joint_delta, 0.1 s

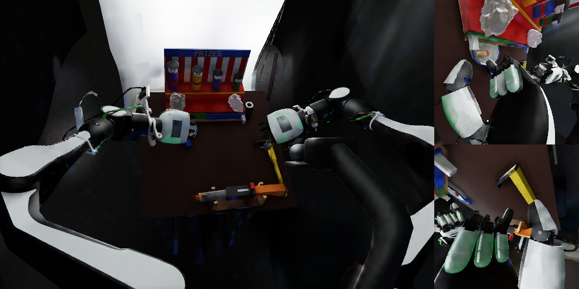R joints -27 -63 94 -97 77 -11, 411 -204 56, -50 -2 -87, 5 -100 -1, 37, tips 45 103 69, 47 42 74, 21 76 6, 35 73 -11, 48 72 -25. L joints 31 -65 84 87 -50 42, 501 123 58, 26 -1 -97, -4 -100 0, 32, tips 31 -99 73, 31 -41 76, 20 -73 13, 36 -71 1, 49 -73 -16. Camera -34 159 800, 52 -20 -83, -16 -98 13

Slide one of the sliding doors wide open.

R466481513521491476496t500500500i500501500l500500500 L500468555501476498499t500501500i500499500
